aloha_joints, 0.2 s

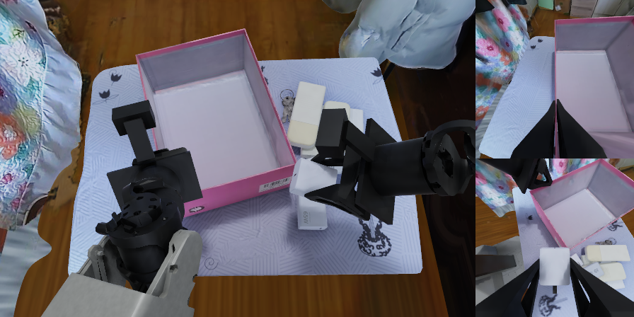R joints -19 -57 58 103 -30 -25 22, 447 -146 147, 27 59 -76, 91 -41 0, 47. L joints -8 4 -24 -94 26 34 -39, 524 69 109, 70 10 -71, 13 -99 -1, 3. Torso joints -172. Base. Camera 320 -25 551, 39 -5 -92, -16 -99 -1
[-0.131, 0.062, -0.415, -1.649, 0.455, 0.590, -0.677, 0.03, -0.323, -0.990, 1.019, 1.806, -0.521, -0.434, 0.377, 0.52, -0.172, 0.000, 0.000, 0.000]

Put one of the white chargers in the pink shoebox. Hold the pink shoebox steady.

[-0.131, 0.062, -0.415, -1.649, 0.455, 0.590, -0.677, 0.00, -0.357, -0.950, 1.014, 1.788, -0.525, -0.465, 0.390, 0.03, -0.172, 0.000, 0.000, 0.000]
